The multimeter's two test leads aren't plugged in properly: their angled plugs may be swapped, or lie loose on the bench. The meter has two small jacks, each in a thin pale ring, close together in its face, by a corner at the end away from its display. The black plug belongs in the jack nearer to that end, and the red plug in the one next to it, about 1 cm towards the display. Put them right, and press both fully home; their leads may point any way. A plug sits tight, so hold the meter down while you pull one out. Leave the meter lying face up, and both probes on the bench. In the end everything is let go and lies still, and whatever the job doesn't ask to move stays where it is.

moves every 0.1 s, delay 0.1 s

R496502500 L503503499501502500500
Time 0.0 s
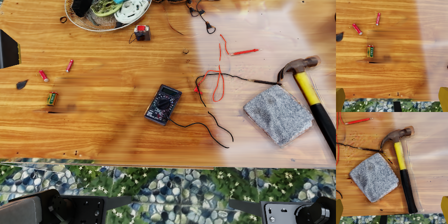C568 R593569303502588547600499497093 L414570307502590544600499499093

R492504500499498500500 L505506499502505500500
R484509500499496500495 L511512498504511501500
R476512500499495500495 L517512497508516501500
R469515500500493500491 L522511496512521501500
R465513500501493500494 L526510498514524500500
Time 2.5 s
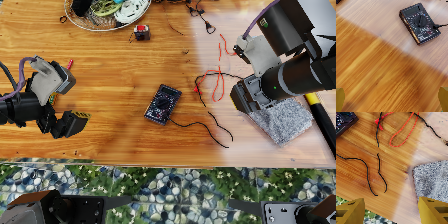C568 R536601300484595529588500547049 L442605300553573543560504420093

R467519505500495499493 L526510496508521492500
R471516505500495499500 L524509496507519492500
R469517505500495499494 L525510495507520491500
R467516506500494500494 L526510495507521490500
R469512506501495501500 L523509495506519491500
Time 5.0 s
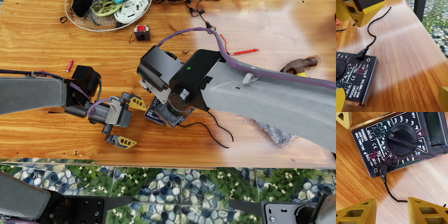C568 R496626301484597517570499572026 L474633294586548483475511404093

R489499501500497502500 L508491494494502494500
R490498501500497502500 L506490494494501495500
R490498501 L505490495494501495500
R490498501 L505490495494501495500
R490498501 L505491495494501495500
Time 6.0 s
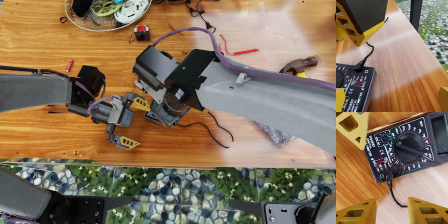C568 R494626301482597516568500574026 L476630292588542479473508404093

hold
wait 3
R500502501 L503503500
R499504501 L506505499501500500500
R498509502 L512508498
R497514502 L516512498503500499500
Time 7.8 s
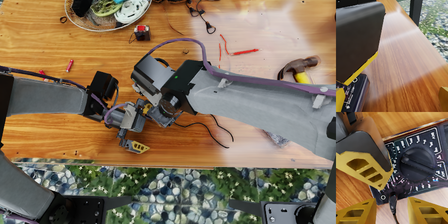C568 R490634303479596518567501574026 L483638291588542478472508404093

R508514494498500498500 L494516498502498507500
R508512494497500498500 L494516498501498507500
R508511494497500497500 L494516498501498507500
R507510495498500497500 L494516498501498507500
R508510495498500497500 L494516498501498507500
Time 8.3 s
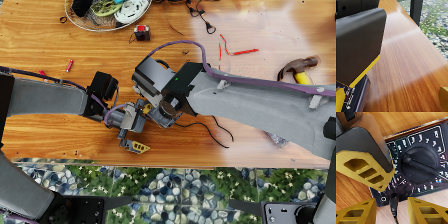C568 R490635303479596517567501574026 L483638291588542478472509404093

R508509496498500498500 L494516498501498507500
R506506497 L494515498500498508500
R502502500 L494514498499498508500
R500499501 L494514497498498508500
L494514498498498508500
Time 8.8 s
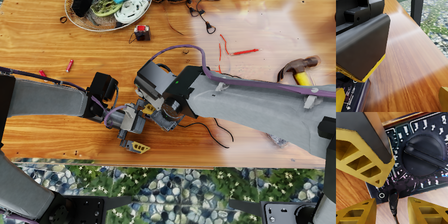C568 R492637301481597516567501575026 L483638291589541479472511405093

L494513498498498508500
L494513498498498508500
L494513498498498508500
L494513497497498508500
L494513497497498508500
L494513498497498508500
L494513497497498508500
R500499500500500500474 L494513498497498508500
R500499500500500500474 L494513498497498508500
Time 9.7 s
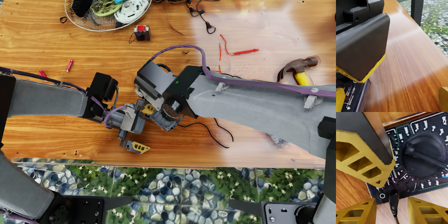C568 R492637301481597516567501575010 L483638291589541479472512405093

R500499500500500500491 L494513498497498508500
R500499500500500500493 L494513497497498508500
R500499500500500500493 L494513498498498508500
R500499500500500500493 L494513497498498508500
R498495503501500502493 L494513497497498508500
R495491507502500503493 L494513498497498508500
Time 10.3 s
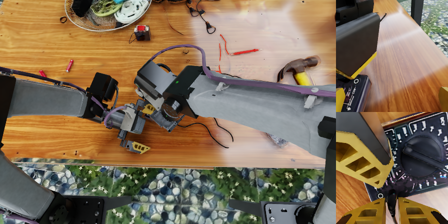C568 R492637301481597516567501575008 L483638291589541479472512405093

R493488508503500504493 L494513498497498509500
R491485508504500505493 L494513497497498509500
R491485508504500505493 L494513497497498509500
R490484508504500506493 L494513497497498509500
R490483508504500506493 L494513498497498509500
R491482508504500505493 L494513498497498509500
R491481508504500505493 L494513497497498509500
R491479508504500505493 L494513497497498509500
R491478508504500505493 L494513497497498509500
R491477508504500505493 L494513498497498509500
R492477507504500505493 L494513497497498509500
R492477507503500505493 L494513498497498509500
R492476507503500505493 L494513498497498509500
R493477506503500504493 L494513498497498509500
R493476506503500504493 L494513498497498509500
R493476506503500504493 L494513497497498508500
R493476506503500504493 L494513498497498509500
R493476506503500504493 L494513497497498509500
R493476506503500504493 L494513497497498509500
R493478506503500504493 L494513498497498509500
R493481506503500504493 L494513498497498509500
R493484506504500505493 L494513498497498509500
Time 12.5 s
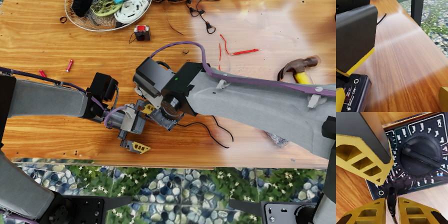C568 R492635301482597515567501575008 L483638291589541479472512405093

R494486506504500505493 L494513498497498509500
R494488505504500505493 L494513498497498509500
R498500503 L494513498497498508500
R505517498497500496493 L494513498497498508500
R508523495496500494493 L494513498497498508500
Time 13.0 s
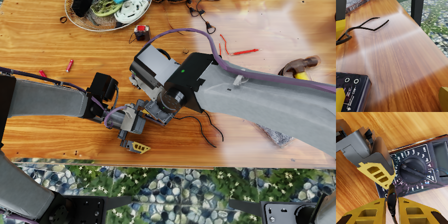C568 R488626304473594521566502575008 L483638291589541479472512405093

R508522495496500494493 L494513498497498508500
R508521495496500494493 L494513498497498508500
R507519496496500495493 L494513498497498508500
R507513496497500496493 L494513498497498508500
R506511496498500497493 L494513498497498508500
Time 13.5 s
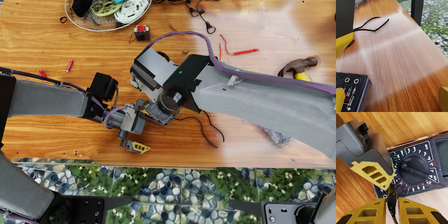C568 R489630304476595519566502575008 L483638291589541479472512405093

R504506496 L494513498497498508500
R501500498 L494513498497498508500
R499497500 L494513498497498508500
R499497500 L494513498497498508500
R499497500 L494513498497498508500
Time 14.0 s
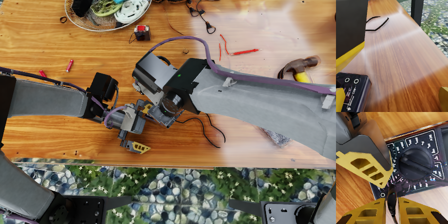C568 R490632303478596518566502575008 L483638291589541479472512405093

R499497500 L494513498497498508500
R499497500 L494513498497498508500
R499497500 L494513498497498508500
R500497500 L494513498497498508500
R500497500 L494513498497498508500
R500497500 L494513498497498508500
R500496498500500500493 L494513498497498508500
R500494495499500499493 L494513498497498508500
R501492492 L494513498497498508500
R502489489498501497493 L494513498497498508500
R501489488498500497493 L494513498497498508500
R500487488498501498493 L494513498497498508500
R499489494 L494513498497498508500
R499490498 L494513498497498508500
R498491500 L494513498497498508500
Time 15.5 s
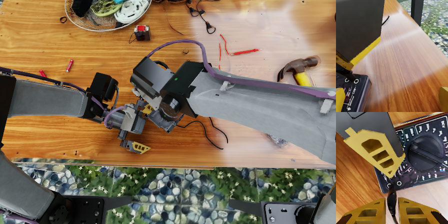C568 R491633299481597514566501576008 L483638291589541479472512405093

R498493500 L494513498497498508500
R498493500 L494513498497498508500
R499493499 L494513498497498508500
R499493499 L494513498497498508500
R499493499 L494513498497498508500
R499493499 L494513498497498508500
R499493499 L494513498497498508500
R499493499 L494513498497498508500
R499493500 L494513498497498508500
R499493501 L494513498497498508500
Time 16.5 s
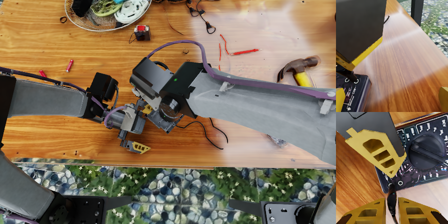C568 R490633299481597514567502575008 L483638291589541479472512405093

R500493502 L494513498497498508500
R500495502 L494513498497498508500
R500497502 L494513498497498508500
R500498502 L494513498497498508500
L494513498497498508500
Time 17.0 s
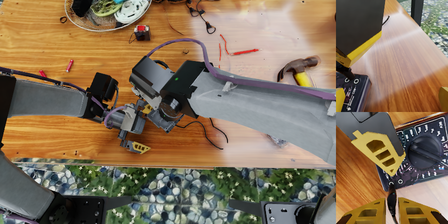C568 R490631299480597515567502574008 L483638291589541479472512405093

L494513498497498508500
L494513498497498508500
L494513498497498508500
L494513498497498508500
R500502500 L494513498497498508500
R500503500 L494513498497498508500
R500504499 L494513498497498508500
R500506499 L494513498497498508500
R501506498 L494513498497498508500
R501506498 L494513498497498508500
R501506498 L494513498497498508500
R501506498 L494513498497498508500
R501506498 L494513498497498508500
R501506498 L494513498497498508500
R501506498 L494513498497498508500
R500504499 L494513498497498508500
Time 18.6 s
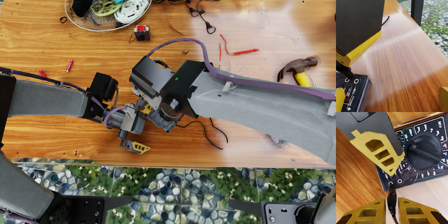C568 R491632299481597515567501574008 L483638291589541479472512405093

R498502500 L494513498497498508500
R497501501 L494513498497498508500
R498501501 L494513498497498508500
L494513498497498508500
L494513498497498508500
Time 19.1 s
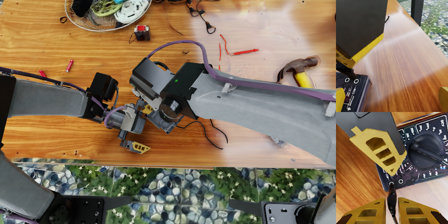C568 R490632299481597515567502575008 L483638291589541479472512405093

L494513498497498508500
L494513498497498508500
R500502500 L494513498497498508500
R500503500 L494513498497498508500
R500503500 L494513498497498508500
R500503500 L494513498497498508500
R500503500 L494513498497498508500
R500503500 L494513498497498508500
R501504500 L494513498497498508500
R501505500 L494513498497498508500
R501506499499500498493 L494513498497498508500
R501507499 L494513498497498508500
R501508499 L494513498497498508500
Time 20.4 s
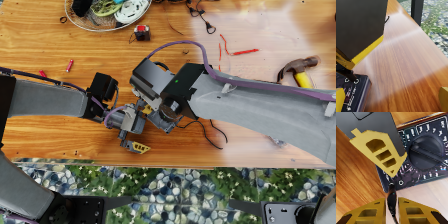C568 R490632299480597516567501574008 L483638291589541479472512405093

R501509499 L494513498497498508500
R501510499498500497493 L494513498497498508500
R502512499498500497493 L494513498497498508500
R502510499498500497493 L494513498497498508500
R501507499 L494513498497498508500
R501505499 L494513498497498508500
R501505499 L494513498497498508500
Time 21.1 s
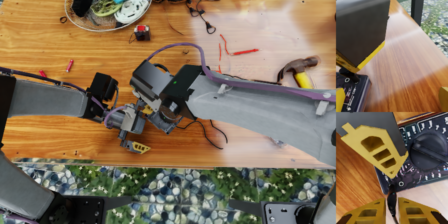C568 R491634299482597515567501574008 L483638291589541479472512405093

R501505499 L494513498497498508500
R501505499 L494513498497498508500
R501504499 L494513498497498508500
R501503499 L494513498497498508500
R502502500 L494513498497498508500
R502501499 L494513498497498508500
L494513498497498508500
L494513498497498508500
L494513498497498508500
R502503499 L494513498497498508500
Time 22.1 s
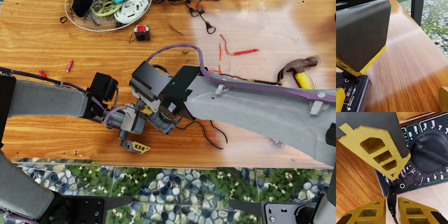C568 R490635299482597515567501575008 L483638291589541479472512405093

R503506498 L494513498497498508500
R504508497499500498493 L494513498497498508500
R505511496 L494513498497498508500
R507513496498500498493 L494513498497498508500
R507514495498500497493 L494513498497498508500
R508515494498500497493 L494513498497498508500
R508515495498500497493 L494513498497498508500
R508515495498500497493 L494513498498498508500
R508515495498500497493 L494513498497498508500
R508516495498500497493 L494513498497498508500
R508517495498500497493 L494513498497498508500
R507516495498500497493 L494513498497498508500
R506513496498500497493 L494513498497498508500
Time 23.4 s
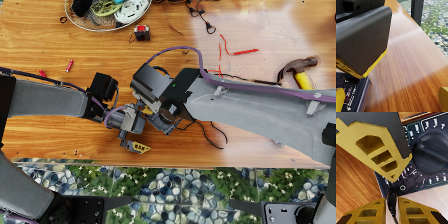C568 R490637299482597515567501575008 L483638291589541479472512405093

R506510496498500497493 L494513498497498508500
R506510496498500497493 L494513498497498508500
R506510496498500497493 L494513498497498508500
R506509496498500498493 L494513498497498508500
R506508496498500498493 L494513498498498508500
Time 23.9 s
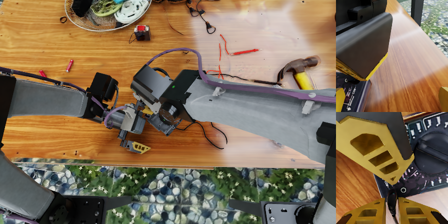C568 R490637299482597515567501575008 L483638291589541479472512405093

R506508496498500498493 L494513498497498508500
R506508495498500497493 L494513498497498508500
R506508495498500497493 L494513498497498508500
R506508496498500498493 L494513498497498508500
R506508496498500498493 L494513498498498508500
R506508496498500498493 L494513498498498508500
R506508495498500497493 L494513498498498508500
R507508495498500497493 L494513498497498508500
R507508495498500497493 L494513498497498508500
R506508496498500498493 L494513498498498508500
R506508496498500498493 L494513498497498508500
R506508496498500498493 L494513498497498508500
R506508495498500497493 L494513498497498508500
R499497502501500501509 L494513498498498508500
R491485508504500506500 L494513498497498508500
R483475514507500509500 L494513498497498508500
R486477511506500508514 L494513498498498508500
R488479510505500507509 L494513498497498508500
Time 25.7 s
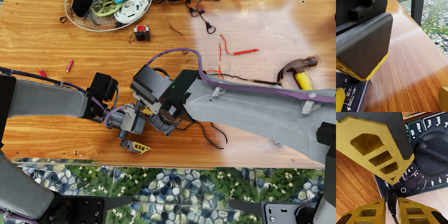C568 R490637299482597515567501575013 L483638291589541479472512405093

R490474508504500506507 L494513498497498508500
R491468507504500505500 L494513498498498508500
R493459505503500505500 L494513498497498508500
R494450505503500505500 L494513498497498508500
R496448506502497504500 L497501499498499503500
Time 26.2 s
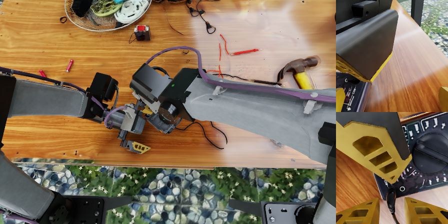C568 R490635299483597515567501574020 L483638291589541479472512405093

R499448506502494504500 L501490501499500498500
R502455508500487502500 L504479503499500493500
R506463510498480501500 L507468505500501488500
R509469513497475500500 L503466505500500490500
R510478512495472499500 L499464506501500491500
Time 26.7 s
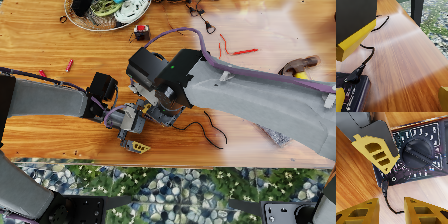C568 R492627303485598512557499582020 L483638290589541478473509404093

R510486509494470498500 L493460509503496494500
R509486507494469497500 L489458511505493496500
R509484508494468498500 L482456513506487499500
R509482508495468498500 L478460510504483501500
R510482508495468498500 L475464508501480503500
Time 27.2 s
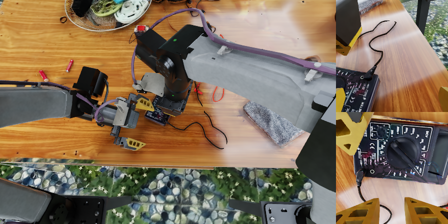C568 R497629308492600501528502596020 L478628292589544490483511402093

R511482507495469497500 L475466509500479504500
R512483508495469497500 L475466510500478505500
R513483508495469496500 L474466509499478505500
R516483508496470495500 L474467508498478506500
R517483509497470494500 L474468507498478506500
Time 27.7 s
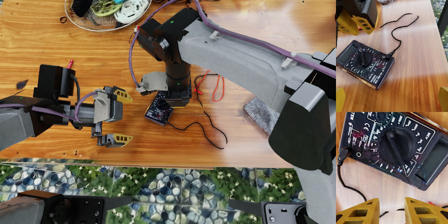C568 R501630313500600493495507600020 L467619296583554515511510401093

R518483509500470495500 L474469506497478505500
R518483511502470496500 L474466508498478505500
R519483511502470495500 L473463510499478505500
R518484514502470494500 L474459512500479505500
R517484515502470493500 L474457513501479505500
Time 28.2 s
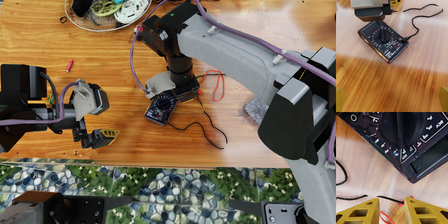C568 R506630318511599496463508592020 L456613297568566532539504408093

R517485516502471493500 L474458511501479505500
R520488518502472493500 L474459510500479505500
R522491521502474494500 L475460509501480505500
R517490517502481496500 L483466507503486502500
R515492517501484497500 L489471505504491501500
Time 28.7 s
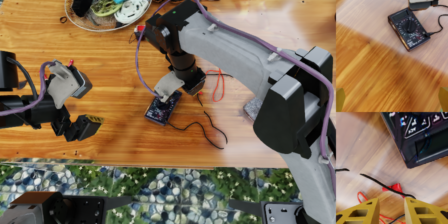C568 R512631324520598502438511578020 L447605299551575543562503421093

R511495516501487498500 L493474504506495500500
R510496516500488498500 L495472506507497499500
R508494517501490500500 L497472507509498499500
R506490517502491501500 L498472508510499498500
R503486514503493502500 L499472507510500498500
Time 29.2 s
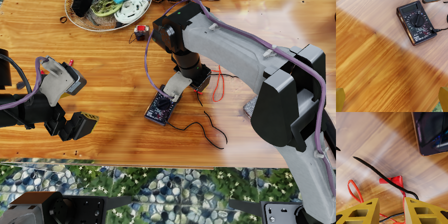C568 R517635327526597502430517570020 L444605299546578542567501426093

R501486514503494502500 L501472508511501498500
R501487515504494503500 L501472508511501498500
R502488515504494503500 L502472508511502497500
R504488514503494502500 L502472508511502497500
R503488511503495502500 L503472508512502497500
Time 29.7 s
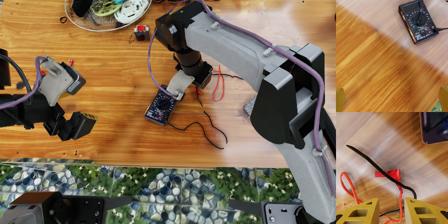C568 R518636330526596504427517566020 L443604299545578543568501427093

R501488508502496502500 L503475506511503497500
R499488507502497503500 L504483504508503497500
R499488506502498503500 L504491504504503498500
R499487506502498503500 L503497503502502499500
R499487506502499503500 L502498503
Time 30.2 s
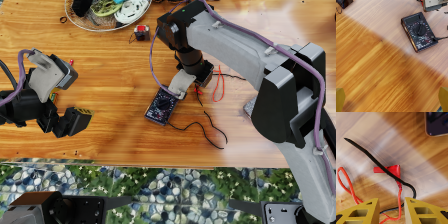C568 R519636331526596505425517564020 L444598300547574548568505427093

R499488506502499503500 L501499503
R499488505502499503500 L500500503
R498491502 L500500503
R498492500 L500500502
R497492500
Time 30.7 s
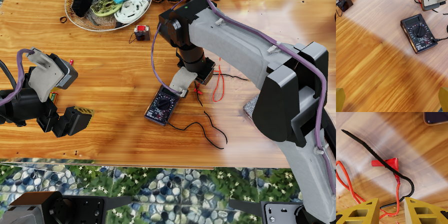C568 R519635332525597506424516563020 L444597300548573549567506426093

R498492500
R498492500
R499493500
R498493500
R498494499
R499494499
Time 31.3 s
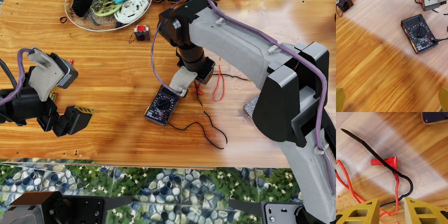C568 R519634333525597506424515563020 L444597301548573549567506426093

R499496499
hold
R500503498
R500504498
R501503498
R501503499
R501503499
R501503499
R501503498
R501503499
R501503498500503499500
R502504497500506499500
R502504496500512500500
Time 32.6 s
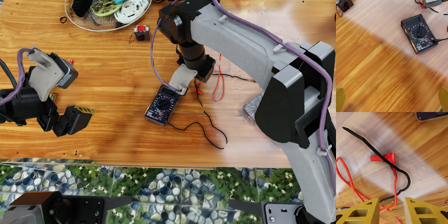C568 R518632333523597508425513564020 L444597301548573549567506426093

R503505495500518500500
R504506493500523501500
R504506491500526501500
R504507491500528501500
R506508490500529500500
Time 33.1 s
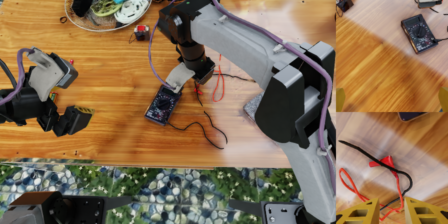C568 R518632332522597505441509580020 L444597301548573549567506426093

R507508490499530500500
R508509490499531500500
R509509489499531500500
R510510489499531499500
R509509489499530499500
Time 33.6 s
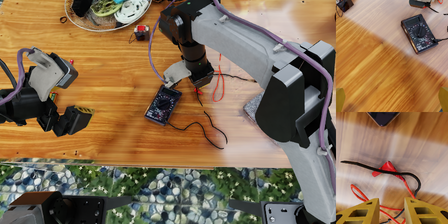C568 R519634329521598500471507595020 L444597301547573549567506426093

R507506491500530500500
R507505490500531500500
R507504491501531500500
R507502492502531500500
R506500493503531500500
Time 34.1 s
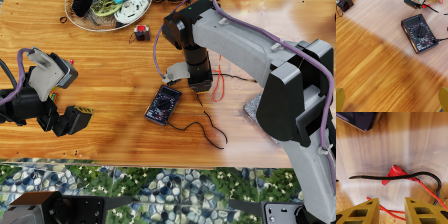C568 R520637326521597493504506600020 L444598301547573549567506426093

R504497495504530501500
R503496497505530501500
R503497498505530501500
R502499499506530501500
R501502500505526501500
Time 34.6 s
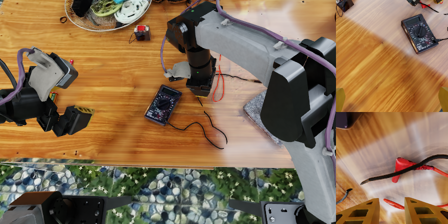C568 R522638323520597488537504593020 L444598301547573549567506426093

R500503502505521501500
R499505505505514502500
R499507506505510502500
R499506506504506502500
R498505507504505502500
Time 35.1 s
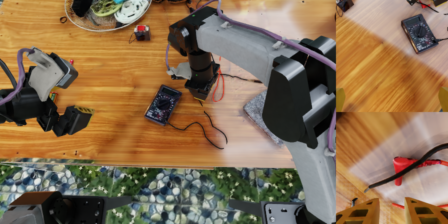C568 R522640321519597486551502586020 L444598301547573549567506426093

R498506507504503502500
R499506506504503502500
R500507506503502502500
R500506506503502502500
R499503507503502502500
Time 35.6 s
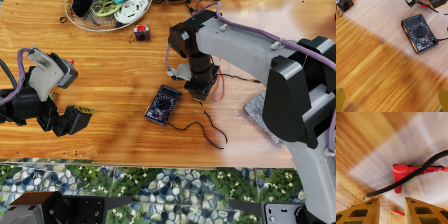C568 R522642322519597487552501586020 L444598301547573549567506426093

R500503505503502501500
R500502505502502501500
R500502505502502501500
R500502505502502501500
R500502505502502501500
R500502505502502501500
R500502504
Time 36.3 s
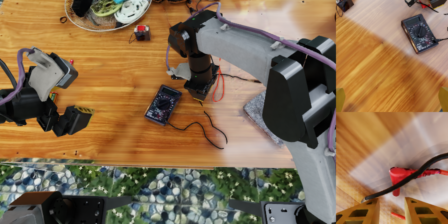C568 R522642323518598488553501585020 L444598301547573549567506426093

R500502502
hold
hold
hold
hold
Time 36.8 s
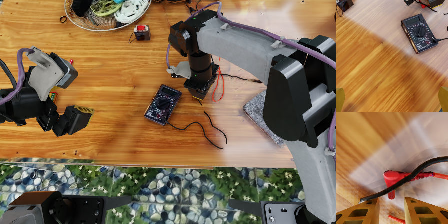C568 R522643324517598489553500585020 L444598301547573549567506426093

hold
R499500500
R498500501
R496501502500499500495
R495501503500499500495
R493501505
R492502505
R493505503
